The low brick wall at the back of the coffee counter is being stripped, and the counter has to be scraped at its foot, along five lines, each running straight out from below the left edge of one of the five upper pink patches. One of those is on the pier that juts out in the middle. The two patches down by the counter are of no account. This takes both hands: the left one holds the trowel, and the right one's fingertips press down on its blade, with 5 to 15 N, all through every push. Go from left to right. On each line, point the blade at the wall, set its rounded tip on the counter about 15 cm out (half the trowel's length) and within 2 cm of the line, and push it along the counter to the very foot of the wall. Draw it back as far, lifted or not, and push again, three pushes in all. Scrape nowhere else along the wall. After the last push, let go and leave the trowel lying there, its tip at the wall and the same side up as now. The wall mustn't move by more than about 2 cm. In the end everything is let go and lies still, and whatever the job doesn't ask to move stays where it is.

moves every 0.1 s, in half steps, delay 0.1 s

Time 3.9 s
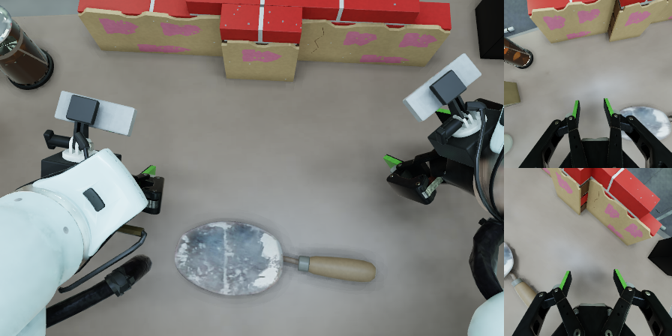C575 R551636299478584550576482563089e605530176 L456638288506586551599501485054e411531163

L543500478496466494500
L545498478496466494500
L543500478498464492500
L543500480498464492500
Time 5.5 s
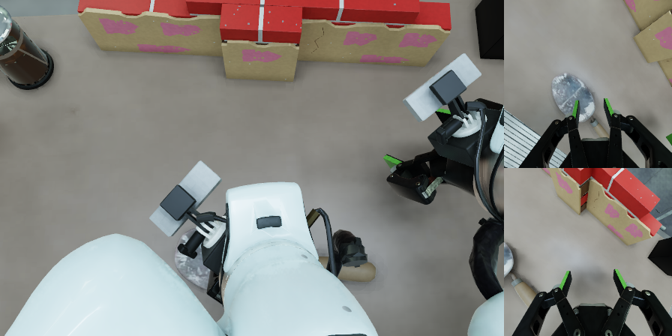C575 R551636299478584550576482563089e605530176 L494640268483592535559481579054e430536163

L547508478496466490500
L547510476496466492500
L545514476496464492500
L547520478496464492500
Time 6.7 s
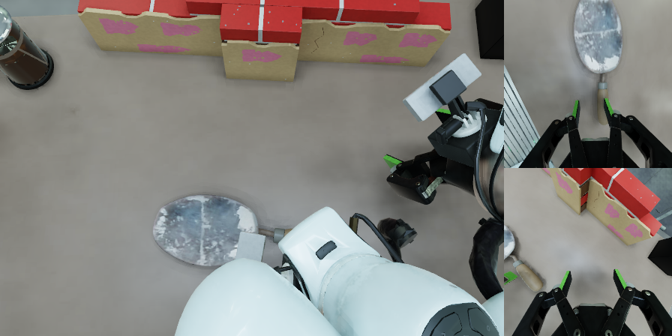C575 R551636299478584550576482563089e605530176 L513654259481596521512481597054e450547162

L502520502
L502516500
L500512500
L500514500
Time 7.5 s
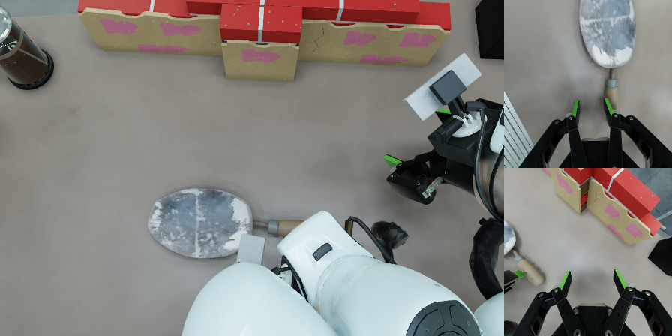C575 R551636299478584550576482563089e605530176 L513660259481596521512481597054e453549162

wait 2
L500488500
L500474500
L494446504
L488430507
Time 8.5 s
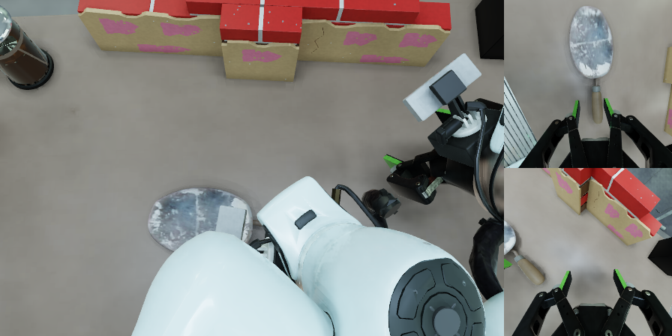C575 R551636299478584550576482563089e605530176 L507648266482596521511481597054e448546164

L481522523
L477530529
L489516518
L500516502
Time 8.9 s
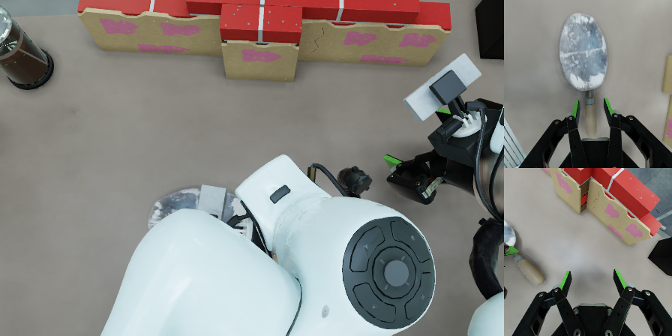C575 R551636299478584550576482563089e605530176 L502652272481596521510481598054e450547166

L502520496
L500526500
L500520500
L500514500
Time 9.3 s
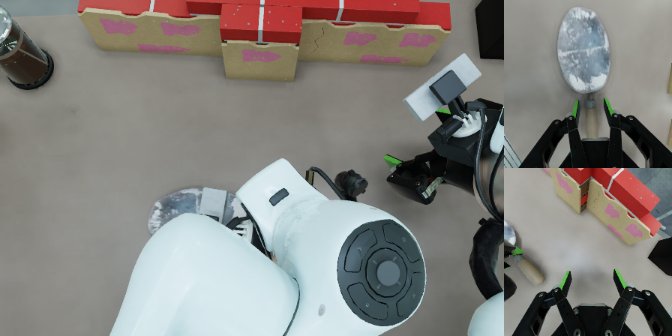C575 R551636299478584550576482563089e605530176 L502656272481596521510481598054e452548166

L500512500
L500514500
L500516500
L500514500
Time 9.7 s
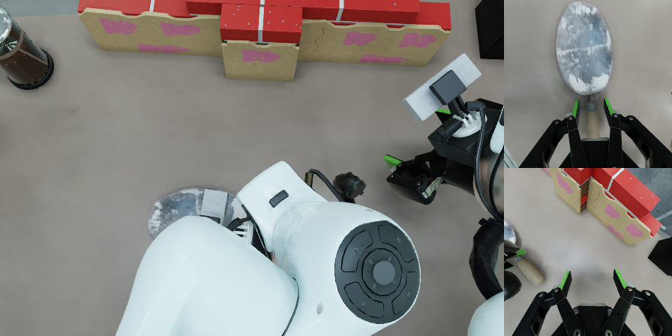C575 R551636299478584550576482563089e605530176 L502659272481596521510481598054e453549167

L500506500
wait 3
L498500502
L496502502500504500500
L496504502500504500484
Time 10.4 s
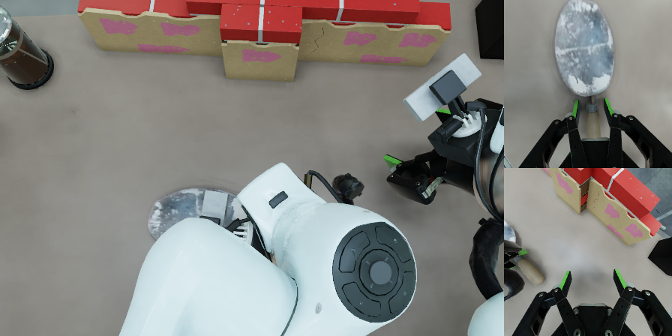C575 R551636299478584550576482563089e605530176 L502660272481596521511481598054e454550167

L498508500500500500484
L500508498500500500487
L500508500
L500508502
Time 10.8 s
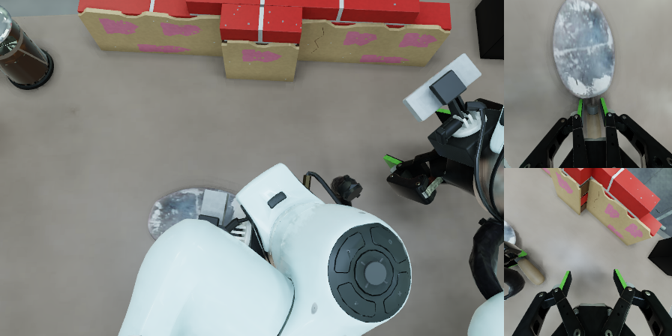C575 R551636299478584550576482563089e605530176 L502661272481596521512481597038e454550167

L500508500
L500500500
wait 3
L500500500500500500463
L500502500500500500463
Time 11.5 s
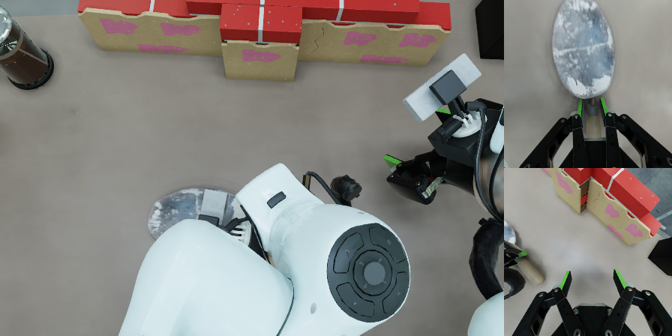C575 R551636299478584550576482563089e605530176 L502662272482596521512481597037e454550167

L500502500500500500465
L500502500500500500476
L500502500500500500477
L500502500500500500477
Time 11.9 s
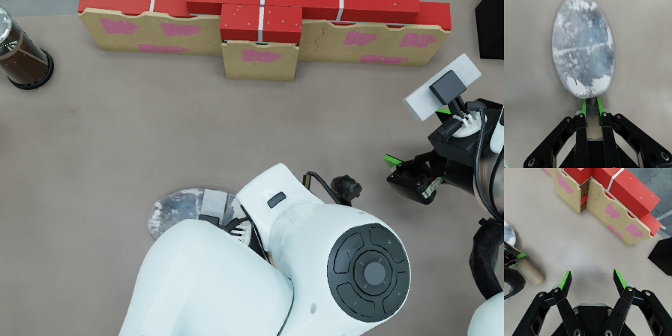C575 R551636299478584550576482563089e605530176 L502662272482596521512481597023e454550167

L500502500500500500477
hold
R488498505500498502460 L498492500
R477494511500496504460 L498484500
R453490520502492508460 L490466500500506500490
R439488525504488510460 L482454497498512500490
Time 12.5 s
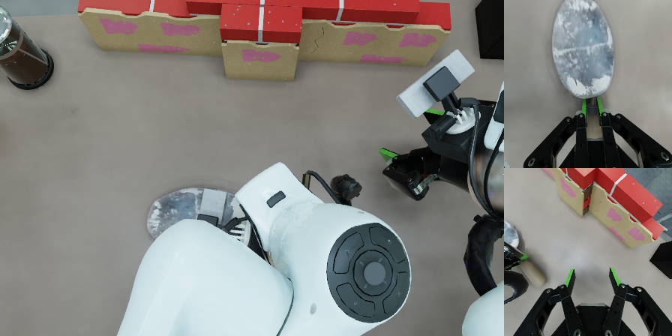C575 R547635300476583550575483564070e605530178 L502660273482596522513480597023e453549167

R447492520502490508460 L478462497498510500490
R449494518502492508460 L470472497500514500490
R441492517502490510460 L464476496502522500490
R433492515502488510467 L462474494500522498490
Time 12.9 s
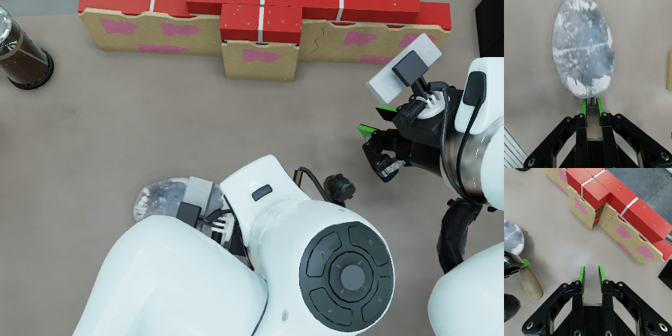C575 R536633304467580549571486569028e603530185 L497653272484596523523481595023e446544166

R437496517502488510477 L454480496498524498490
R437494515503488512487 L450482500500530500490
R447496510502490510500 L462490494500522498490
R447498512502492508500 L458492494498524498490
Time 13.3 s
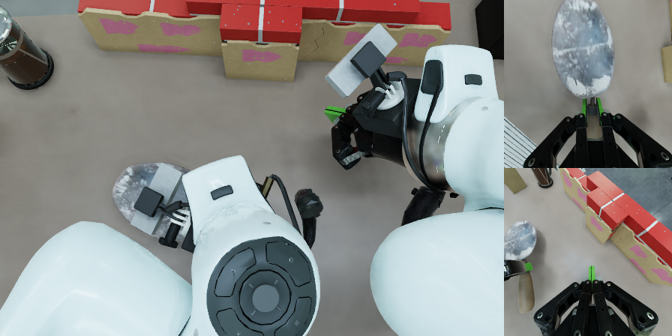C575 R522632306457577547565491575000e599531192 L488650271489596525540482590023e435538165

R443496511502490508500 L450490498498532500490
R454498506502492508500 L460496498500520498490
R454502506504492508500 L462500494500522498490
R450500504504490508500 L456494494500532500490
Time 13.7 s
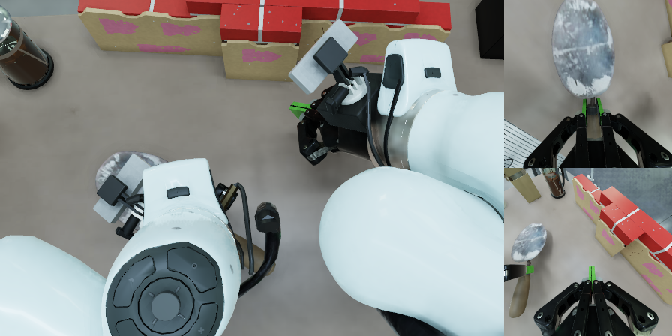C575 R511632308450574545561493579000e592532195 L479649271494597525556482581023e427535163

R452496502502492508500 L460494496498520498490
R454502504502492506500 L462498496498520498490
R446504497502488510500 L458496494498530498490
R452498500502492510500 L460498498500520498490
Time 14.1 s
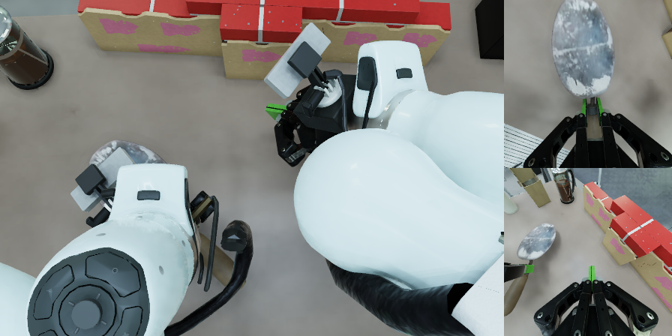C575 R501632307443570542555495583000e587533197 L471648270499597525570483569023e423534160

R456506500502494506500 L460502496500522498490
R446504491502490508500 L462498494500532500490
R450498496504492508500 L460496496498520498490
R456508498504494508500 L458500496500520498490
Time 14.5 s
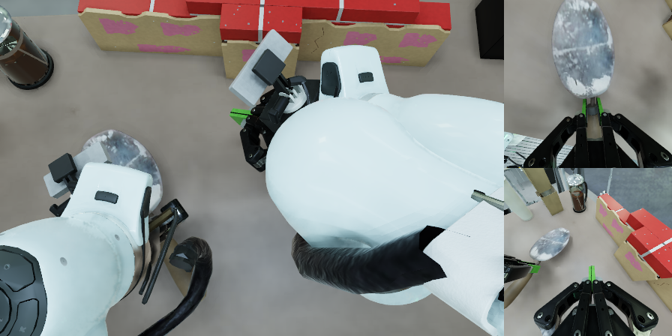C575 R490632306436566539550498587000e582535199 L462648269505597524581482555023e418533157

R447506487502490510500 L462498494500530498490
R452502492502492508500 L460500496498520498490
R456508492502492506500 L460502496498520500490
R445508483504490510500 L462500494500530500490
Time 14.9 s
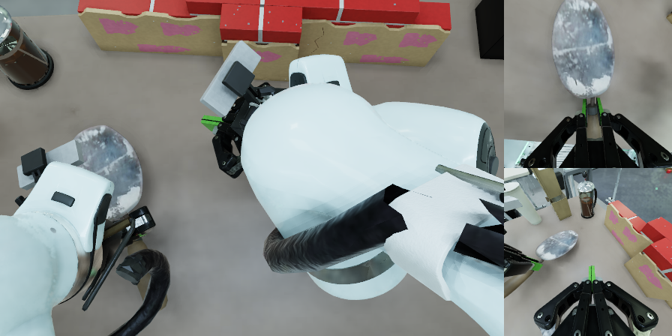C575 R480634303430562535544499590000e577537201 L454648268509597522589482541023e413532155

R451506488504492510500 L460502496498522498490
R454510490502492508500 L462504494498520498490
R445506481502490510500 L464502494498528500490
R449508484502492508500 L460502496498522498490
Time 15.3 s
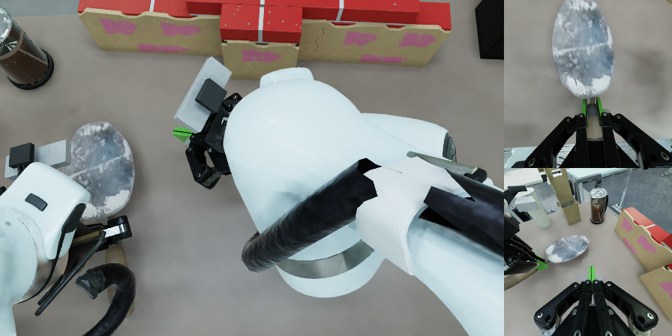C575 R469635300423556531538501593000e573539203 L446649268513597519595482524023e410532154

R449514486504492506500 L462504494498520498490
R443512481504488510500 L466506494498524500490
R443512479503490512500 L460506494498522498490
R445518479502490510500 L466510496500520498490
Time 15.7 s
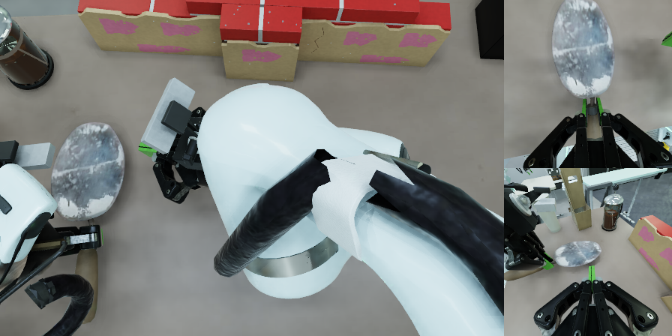C575 R458638295418551525530501595000e568543205 L437650267517597516598482508023e406532155

R441516477504490510500 L476512495500518498490
R443518477504490510500 L478514497498516500490
R445526475502490510500 L484518501498508500490
R451526476502490510500 L494522502
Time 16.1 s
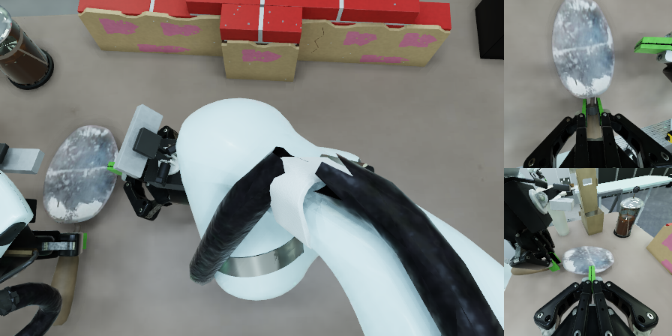C575 R446642289412544519522502597000e562547207 L431652266519597513598481496023e404531156

R457526478502492508500 L500520502
R473516487502496504500 L500514500500502500490
R478510493502496504500 L500510500
R480512495 L500510502
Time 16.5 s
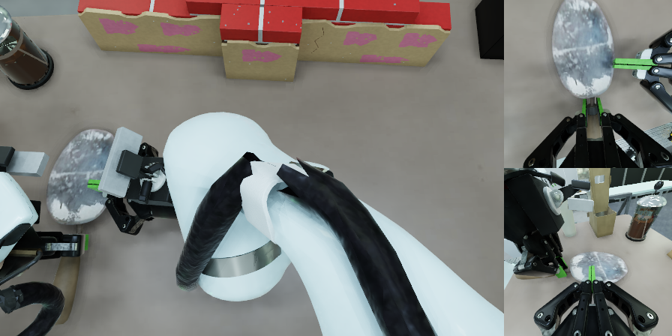C575 R438646285409540514517502599000e558551209 L431656266519597513598481496023e404531159

R480520495502498502500 L502510502
R482514497 L500508500
R484506497500498502500 L500506500
R488506497 L500506500
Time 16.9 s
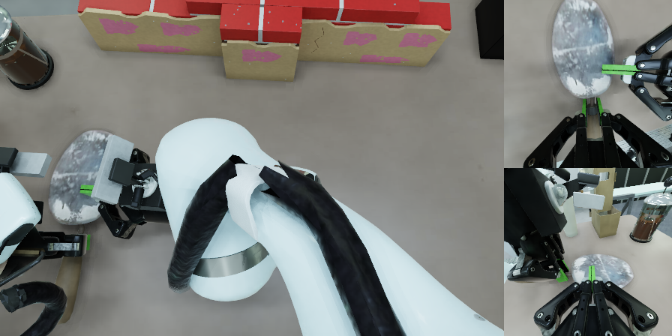C575 R434649284409539513515501599000e555553210 L431657266519597512598481495023e404531161

R490512500 L502504502
R490510502 L502504502
R490510502
R494506502
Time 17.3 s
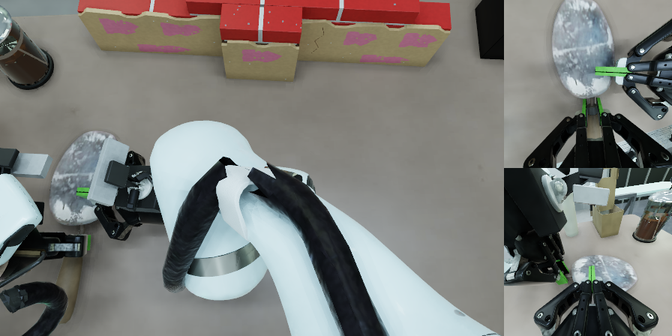C575 R432651283408538512514502599000e554555211 L431658266519597513598481495023e404531161

R496502502
hold
hold
hold
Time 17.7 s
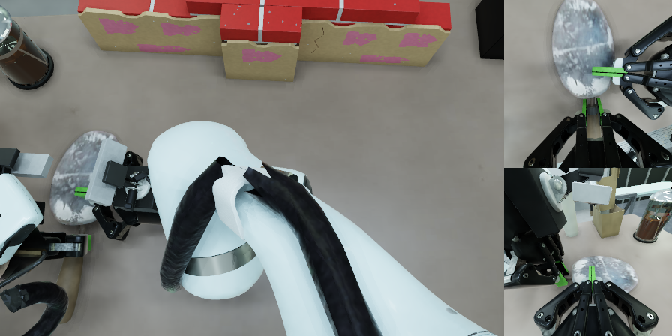C575 R432652283408538513514502599000e553556211 L431658266520597513598481495023e404530161

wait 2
R500506500
R500512500
R500516500
R500512500
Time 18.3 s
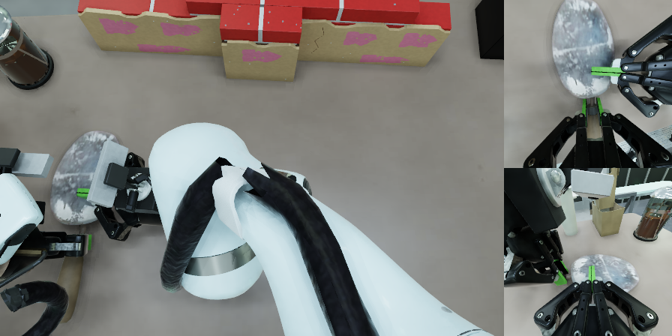C575 R432653283409538513515502599000e553556211 L431658266520597512598481495023e404530162

R502518500
R502518498
R502516498
R504516496
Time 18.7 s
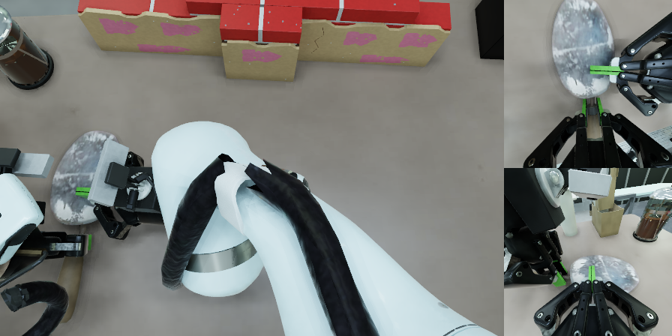C575 R431653284408537513515502599000e552557212 L431658266519597512598481495023e404530162

R504516496
R504516496
R504516496
R504516496
R504516496
R504516500 L500498502
R504516504 L500500506
R505516512 L501500516
R507516518 L501500524
R507516522 L501500530
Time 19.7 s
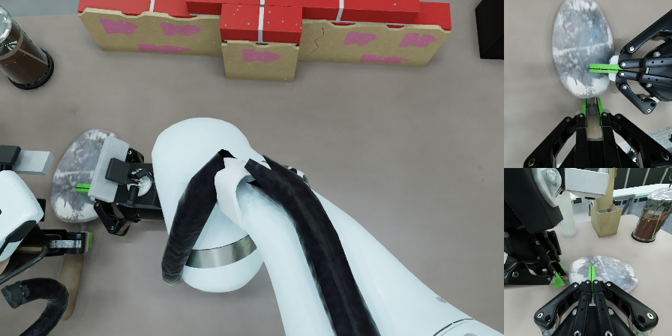C575 R431653286408537514515501599000e552558212 L431658268520597512598481495023e404530163

R505516522 L501502530
R505518522 L501502530
R505518522 L501502530
R505516522 L499502530
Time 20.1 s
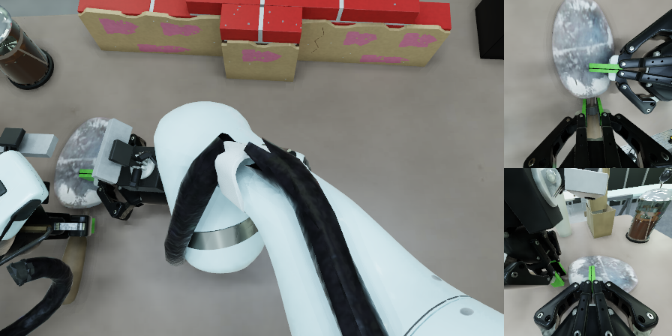C575 R432653292408537514515501599000e552559215 L432658273520597512598481495023e404530169

R505516520 L501500530
R505516520 L501500530
R505516520 L501502530
R505516522 L500502532
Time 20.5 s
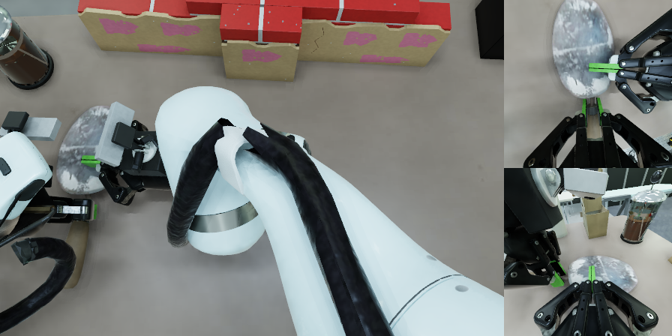C575 R432653297408537514515501599000e551561217 L432658278520597512598481495023e405530174

R505516520 L500502532
R505516520 L501502530
R505516520 L499502530
R505516520 L499500530
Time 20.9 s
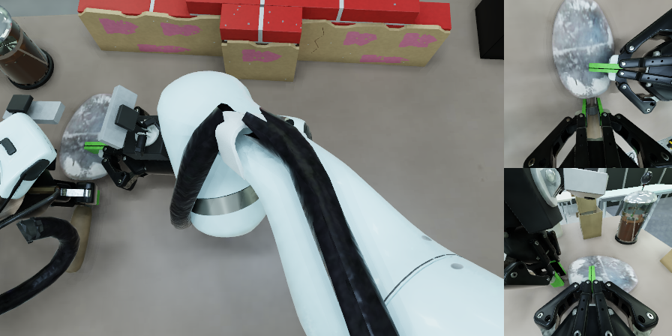C575 R433654303408537514515501599000e551564219 L433658284520597512598481495023e405530180

R505516520 L499500530
R505516520 L501502530
R505518520 L501502530
R505518520 L501502530
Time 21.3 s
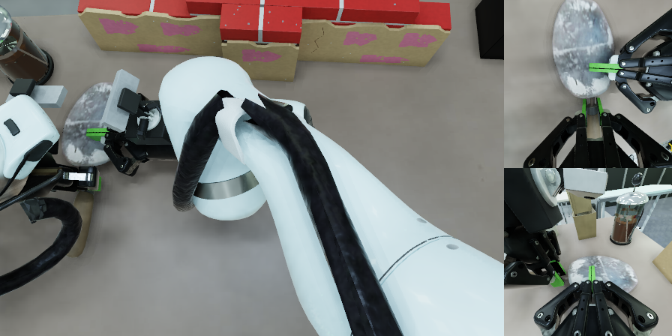C575 R433653308408537514515501599000e550566221 L433658289520597512598481495023e405531184

R505516520 L501502530
R505516520 L501500530
R505516520 L501502530
R505516520 L499502530
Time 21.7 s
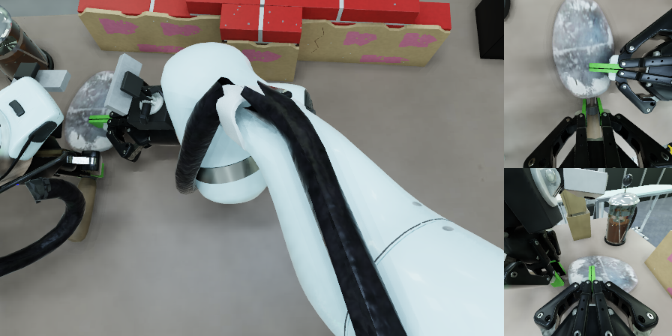C575 R433653313408537514515501599000e550569224 L433658295520597512598481495023e405532189

R505518520 L499502530
R503518518 L499502528
R503518514 L499502524
R506518510 L501502520
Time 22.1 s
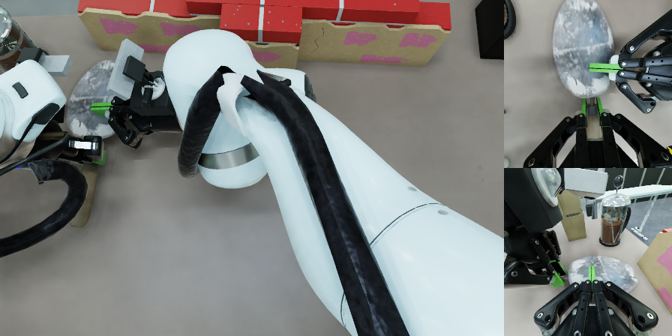C575 R434653319408537514515501599000e550572226 L433658300519597512598481495023e405533194

R506516508 L501502518
R506518508 L501502518
R504518506 L499502518
R504518500 L499502514
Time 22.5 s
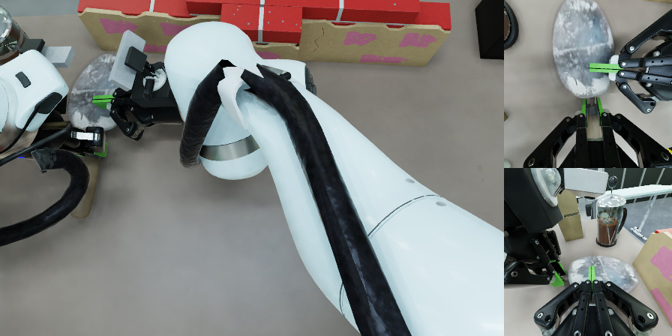C575 R434653322408537514515501599000e550573227 L434658303519597512598481495023e405534196

R502518496 L499502512
R502518492 L500502508
R502518492 L500502508
R502518490 L500502506
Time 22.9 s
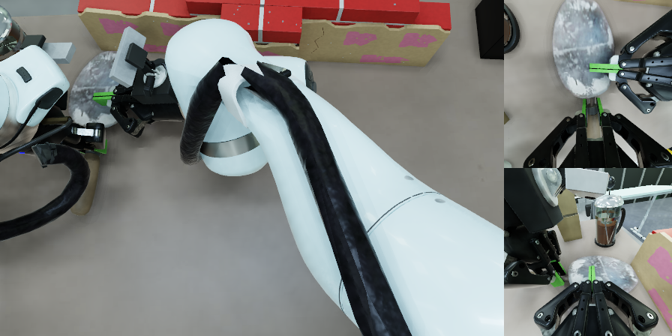C575 R434653323408537514515501599000e550574228 L434658304519597512598481495023e405534196

R502518490 L500502506
R502518490 L500502506
R502518490 L500502506
R502518490 L500502506
R502518490 L500502506
R501506478 L499502486
R502496466 L496502466
R501494446 L495502438
R501494442 L495504426
R503496446 L495506428
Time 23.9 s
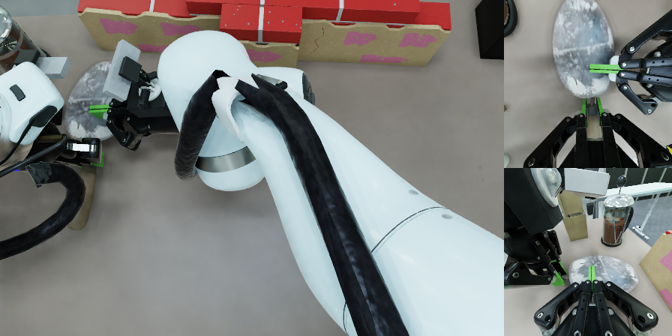C575 R433653315408538513514502599000e550570225 L433657297519597512598481496023e405532190

R503498442 L495508432
R501498434 L495506430
R499498428 L495508426
R499498430 L493506430
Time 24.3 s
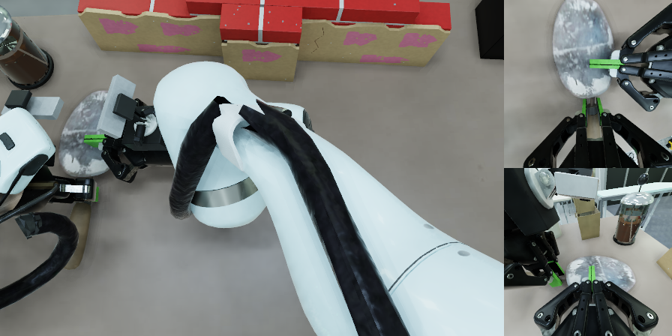C575 R433652302408538513514502599000e552563220 L432657283519597512598481496023e405530178

R499500432 L493506438
R501502430 L495506440
R502500456 L498508458
R503506468 L497506470
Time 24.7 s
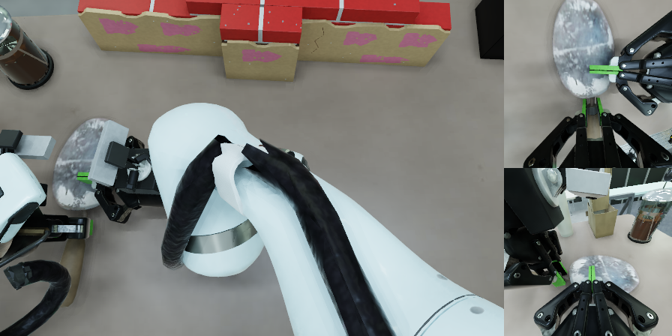C575 R432653288408538513514502599000e553558214 L431657271519597513598481495023e404530166

R501512472 L497506474
R501518474 L497506476
R503518486 L498500490
R506516502 L502500504
